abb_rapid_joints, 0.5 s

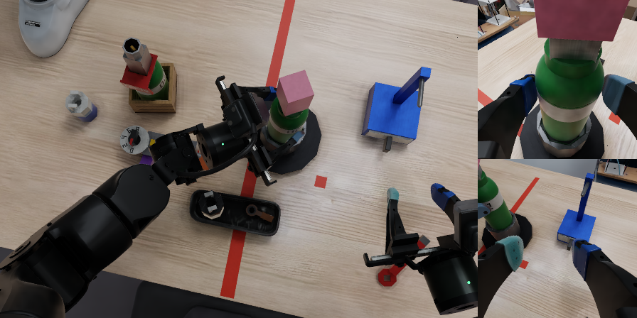R joints -42 68 -7 116 47 -10 18, 245 -188 211, 83 30 -47, 33 -94 0, 47. L joints -25 -15 44 61 -10 -22 -17, 341 -21 137, 58 -77 -28, -80 -60 -1, 54. Camera 128 11 821, 19 4 -98, 19 -98 0
T_ROB_R: MoveAbsJ [-41.9,68.4,-7.2,116.1,46.6,-10.3,18.0], vmax, fine, tool0;
T_ROB_R: g_MoveTo 46.6;
T_ROB_L: MoveAbsJ [-24.6,-14.8,44.3,61.3,-9.7,-21.7,-17.3], vmax, fine, tool0;
T_ROB_L: g_MoveTo 54.0;

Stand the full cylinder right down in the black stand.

T_ROB_R: g_MoveTo 47.0;
T_ROB_L: MoveAbsJ [-26.0,-12.3,45.7,53.6,-7.6,-21.0,-21.5], vmax, fine, tool0;
T_ROB_L: g_MoveTo 12.6;
